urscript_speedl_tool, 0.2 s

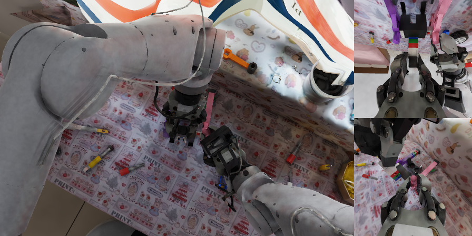R 72 939 179, -52 42 74, 82 2 57, 15. L 12 888 176, -11 87 -49, 98 1 -19, 22. Camera 1030, 0 97 23, 100 0 0

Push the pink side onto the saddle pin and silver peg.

speedl(in_tool([0.005, -0.015, 0.016, 0.00, 0.00, 0.00]), a=5) # right
rq_move(255) # right
speedl(in_tool([0.000, 0.000, 0.000, 0.00, 0.00, 0.00]), a=5) # left
rq_move(255) # left
